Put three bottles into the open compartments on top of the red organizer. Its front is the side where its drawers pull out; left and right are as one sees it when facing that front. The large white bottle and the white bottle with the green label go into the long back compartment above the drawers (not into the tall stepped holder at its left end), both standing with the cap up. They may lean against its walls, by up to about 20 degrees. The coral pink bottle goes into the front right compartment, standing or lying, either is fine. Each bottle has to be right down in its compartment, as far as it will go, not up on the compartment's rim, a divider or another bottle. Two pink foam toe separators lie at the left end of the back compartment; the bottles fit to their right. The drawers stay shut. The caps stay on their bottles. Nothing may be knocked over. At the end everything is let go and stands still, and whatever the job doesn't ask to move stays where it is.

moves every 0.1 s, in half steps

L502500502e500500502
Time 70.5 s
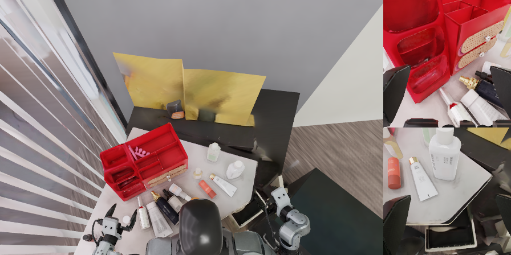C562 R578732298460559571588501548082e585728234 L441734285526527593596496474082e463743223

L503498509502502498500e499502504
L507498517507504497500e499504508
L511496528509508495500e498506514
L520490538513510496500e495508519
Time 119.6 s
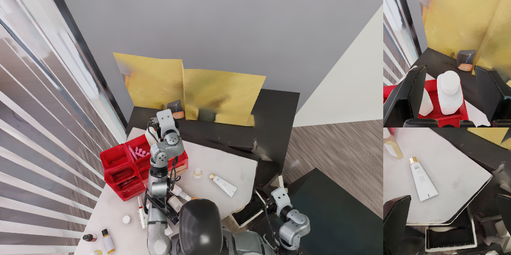C562 R578732298460559571588501548082e585728234 L478690360472545585595499532049e475697295

hold
hold
hold
hold
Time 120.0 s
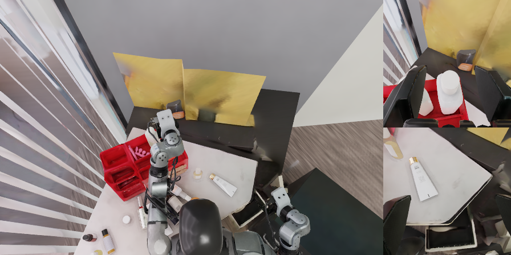C562 R578732298460559571588501548082e585728234 L478690360472545585595499532049e475697295

hold
hold
hold
hold
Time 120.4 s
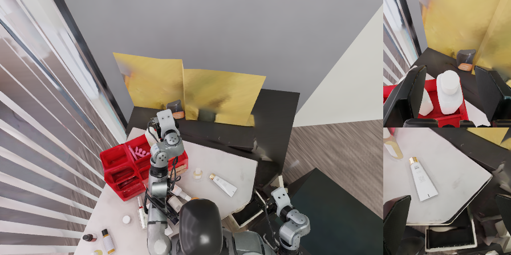C562 R578732298460559571588501548082e585728234 L478690360472545585595499532049e475697295

hold
hold
hold
hold
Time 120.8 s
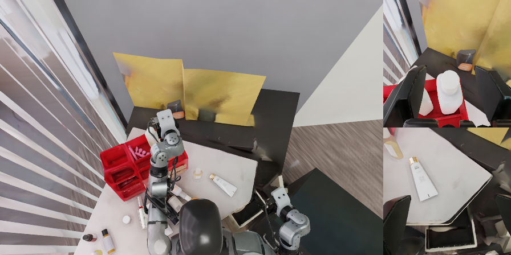C562 R578732298460559571588501548082e585728234 L478690360472545585595499532049e475697295

done
